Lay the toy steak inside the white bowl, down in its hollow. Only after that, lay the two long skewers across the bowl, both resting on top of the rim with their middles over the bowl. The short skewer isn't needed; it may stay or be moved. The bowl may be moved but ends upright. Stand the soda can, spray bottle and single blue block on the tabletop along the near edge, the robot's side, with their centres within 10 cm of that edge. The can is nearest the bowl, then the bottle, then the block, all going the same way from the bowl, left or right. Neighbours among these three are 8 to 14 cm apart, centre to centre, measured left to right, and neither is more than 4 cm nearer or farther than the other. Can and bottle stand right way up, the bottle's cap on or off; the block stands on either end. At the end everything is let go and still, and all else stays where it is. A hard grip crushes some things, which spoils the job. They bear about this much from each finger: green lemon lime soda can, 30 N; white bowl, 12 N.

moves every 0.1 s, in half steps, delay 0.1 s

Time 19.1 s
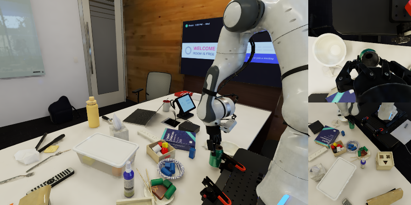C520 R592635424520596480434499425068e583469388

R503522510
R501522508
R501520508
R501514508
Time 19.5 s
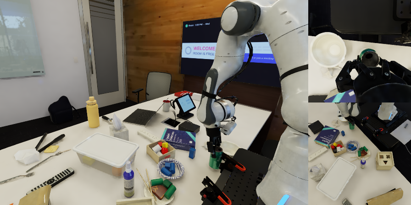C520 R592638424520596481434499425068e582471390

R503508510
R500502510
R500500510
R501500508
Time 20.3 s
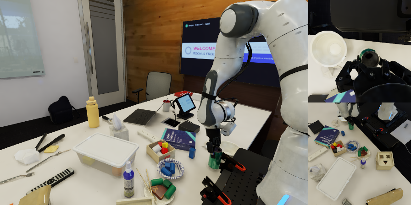C520 R592639426520597483434500425068e582472391

R501500496
R501500496
R501500496
R501500496
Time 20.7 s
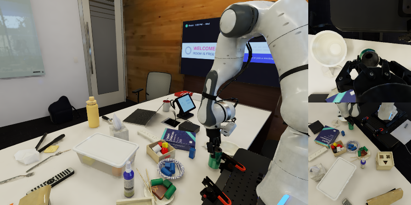C520 R592639426519597483434500425068e582472392

R501498496
R501498496
R501498496
R501498496
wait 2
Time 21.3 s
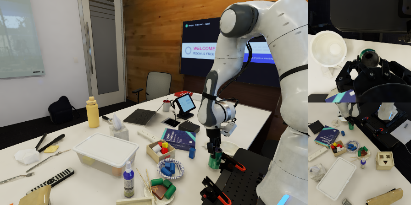C520 R593639426520597483434500425068e582472392

hold
hold
R500498500500500500520
R500498500500500500520
R499498502500500500517
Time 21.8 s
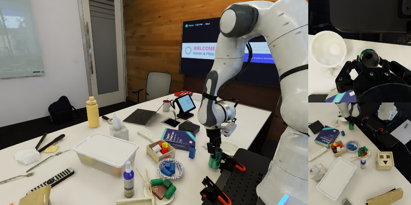C520 R593640425520597483434500424080e582472392

R499498504500500500508
R498496506
R498496506
R498496506
R498496506
R498496506
R499498504
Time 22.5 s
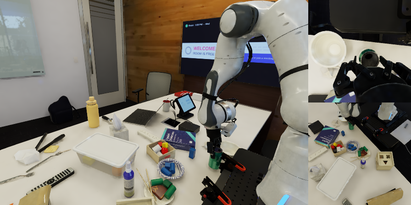C520 R593639425520597483435500424088e582472391

hold
R500478500
R501458498
R501432498
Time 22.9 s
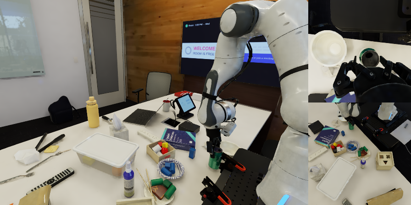C520 R592638426519597483435500424088e583470390

R504412495
R494404498498502499462
R480404500498502499462
R458422508498502496465
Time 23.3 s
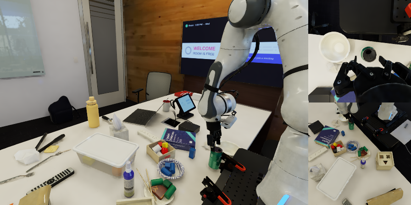C520 R591627429519597482435499424075e586464383

R442440516498502496475
R431466527498502493485
R427486539496502492495
R426508546495502491500
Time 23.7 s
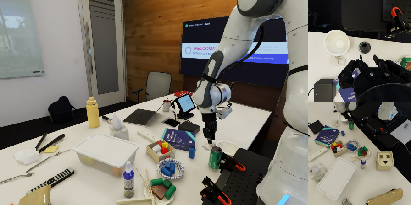C520 R583618432520596482435499424050e586461378

R425526551493502489500
R428548553493504489500
R431562550492504491500
R447560535493504492500
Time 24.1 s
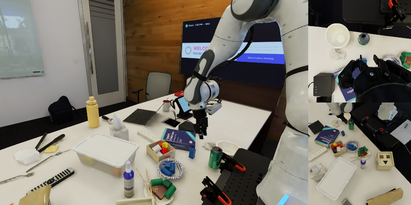C520 R573618439524595480436500423050e582464381

R459566527494504495500
R468566518495506496500
R471562515495506496500
R471558511497506498500
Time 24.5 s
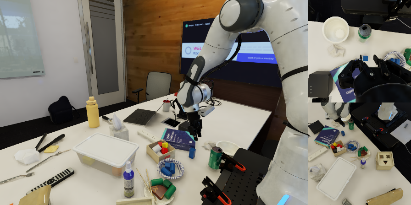C520 R569624443525594479436500423050e577470386

R475548506497504498500
R480544502
R483540499
R484540498
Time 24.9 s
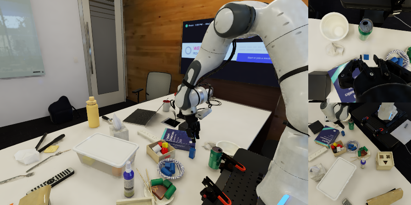C520 R568628445526594479436500423050e575474389

R485542496
R485542496
R487542497
R487536497
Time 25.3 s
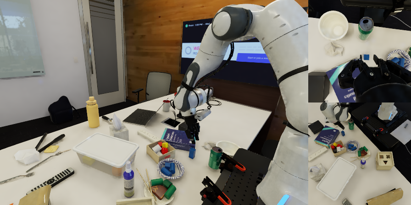C520 R567631445527594478436500423050e574476390

R486532499
R486528499
R487526497
R487524497
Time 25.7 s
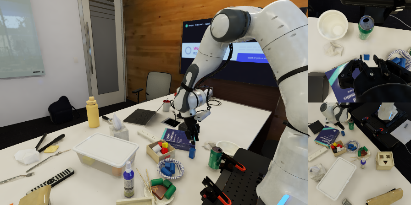C520 R567631445527594478436500423050e573477391

R488524496
R488522499
R493518499
R494510501
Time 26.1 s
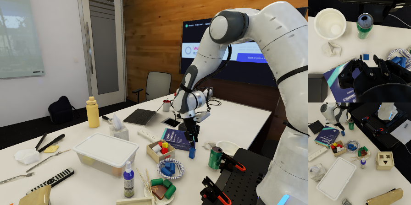C520 R566634444526594477434500424050e572478392

hold
hold
R502494501
R503494500
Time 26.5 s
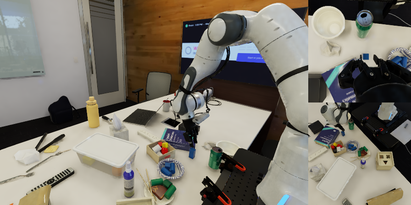C520 R565635445526594477434500425050e571479392

R504494498
R504494498
R504494498
R504496498
R504496498
R502496497
R502496497
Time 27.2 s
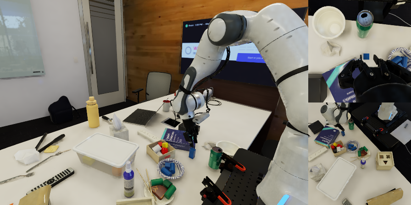C520 R565635445526594478434500425050e572479392

R500496497
R500496497
R501496496
R502496497
R502498497
R502498497
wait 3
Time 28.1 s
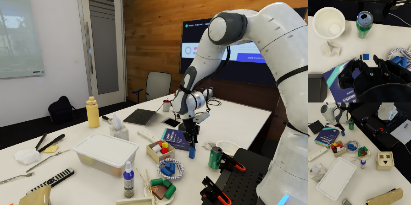C520 R566634444526594477434500425050e571479392

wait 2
R498522503
R495544504
R495566504
R492586507
R489590507
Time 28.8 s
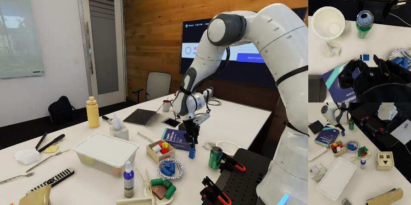C520 R567638443527594477435500424050e571481393

R486588512
R486574515
R486562515
R486546515
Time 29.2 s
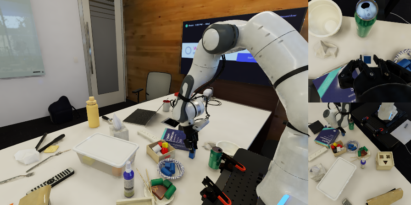C520 R567646443527594477435501424050e568486396

R486534515
R486528512
R486524512
R487524510500504503460
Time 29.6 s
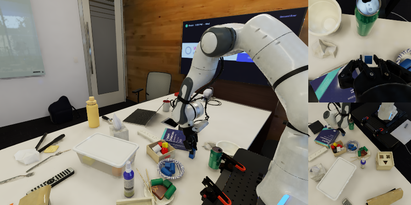C520 R566648444527594478435501424050e568489397

R488524509500504503460
R491524508500502503460
R495518506499502502464
R499508504499502502472e504508508
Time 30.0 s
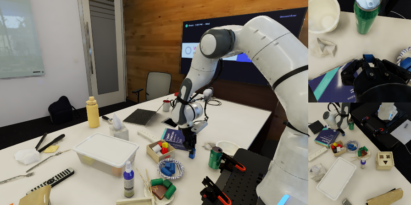C520 R565649444527594478435500424029e568490397

R499508504499502502472
R498508503499500502472
R499508502
R499508502
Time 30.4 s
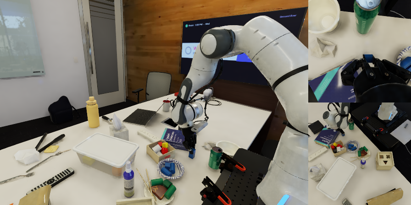C520 R565649445526594477434500425029e568490398

R499508502
R499508502
R499494502
R499480502
R499460502
R501440498
R504440495
R506446492
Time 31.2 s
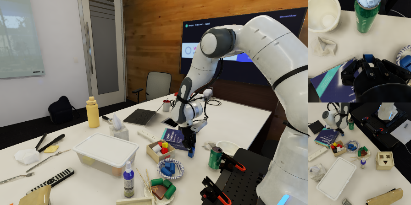C520 R564647447525594478434500425029e568489397

R511458486
R513468483
R515472481
R515474481
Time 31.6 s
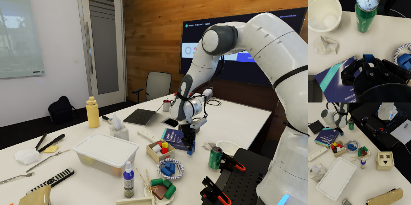C520 R563645447525594478434500425029e569486396

R514474485
R510478490
R508486496
R503494500
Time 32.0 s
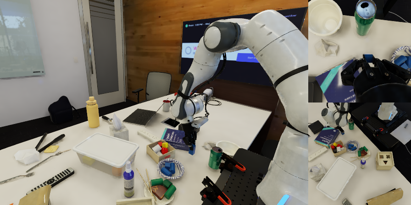C520 R565641445525594477434499425029e570484395

hold
R500506503
R500506503
R499506504
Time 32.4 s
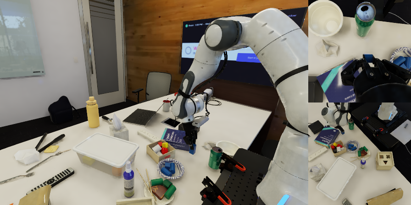C520 R565641444525594477434499425029e570483395

R499506504
R498506503
R498506503
R498506503
R499506504
R499506504
R499506504
R498504506
R498502506
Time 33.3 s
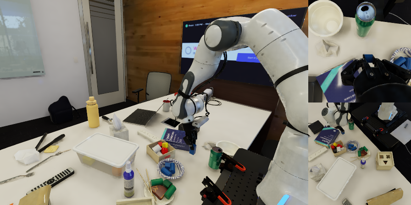C520 R565641444526594477435499424029e570484395

R498502503
hold
hold
hold
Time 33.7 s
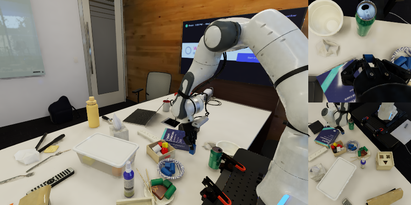C520 R565642445526594477434499424029e570484395

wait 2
R499480492
R498460480
R494446455500502500490
R493434431
R492432405500504500490
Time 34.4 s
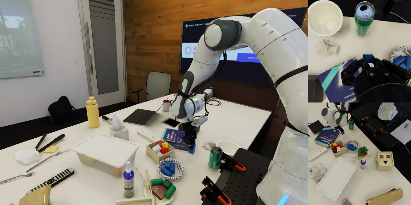C520 R564639443526594478434500425029e569481392

R495436392
R497446384499506502490
R498456385500506503490
R497468386502506504490
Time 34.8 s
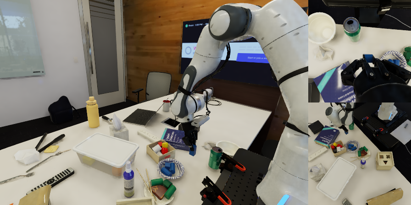C520 R562634429527593476433501426029e569474386

R493476385502506504490
R488484385501508506490
R485490385501508506490
R484496387501508506490
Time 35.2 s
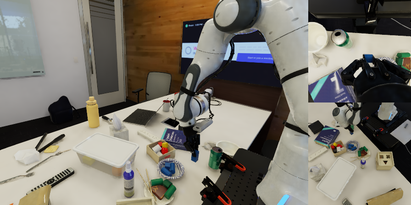C520 R561633415527593476431501428029e569470380

R485498389501508506490
R485506392501508506490
R484512397501508506490
R487524409501506506490
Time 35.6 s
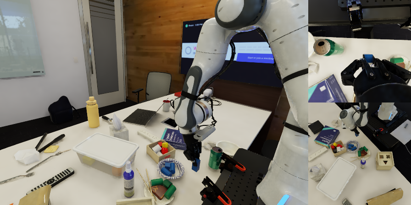C520 R558636400526593475429501429029e567470377

R490532424501504506490
R493534441
R497540462
R497540475
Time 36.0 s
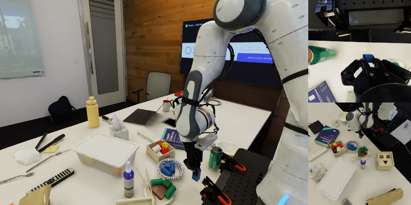C520 R557641391525594476429501430029e564472377

R497536485
R494532488
R491522493
R489520494
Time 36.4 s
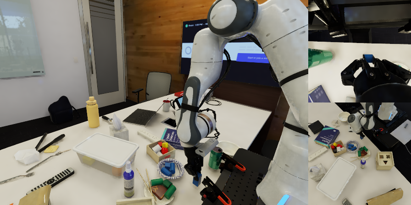C520 R558645390526594476429501429029e561475379

R491520495
R491520495
R492522494
R491520493
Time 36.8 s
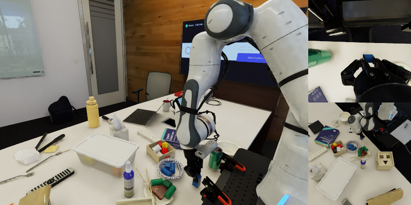C520 R558648390526594476429501429029e560477380

R491516493
R492510494
R491506495
R491502495
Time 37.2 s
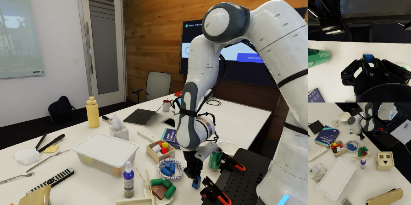C520 R558649390526594476429501429029e559479381

R491502495
R491502495
R491502495
R491502495
